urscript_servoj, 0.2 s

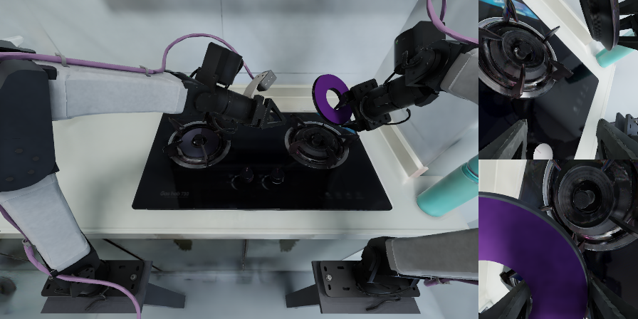R joints -6 80 66 -47 -18 61, 344 -281 187, 50 27 -82, -73 -39 -57, 43. L joints -40 108 78 -6 37 -17, 329 -106 184, 11 -87 -47, -71 -41 58, 49. Camera -63 -15 544, 60 0 -80, 0 -100 0
servoj([-0.0976, 1.3931, 1.1498, -0.8130, -0.3218, 1.0652]) # right
rq_move(133) # right
servoj([-0.7005, 1.8927, 1.3600, -0.1026, 0.6372, -0.3042]) # left
rq_move(115) # left

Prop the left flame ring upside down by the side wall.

servoj([-0.1009, 1.4918, 1.2495, -0.8061, -0.0773, 1.1038]) # right
rq_move(255) # right
servoj([-0.7676, 1.9913, 1.4015, -0.1512, 0.4248, -0.1083]) # left
rq_move(117) # left
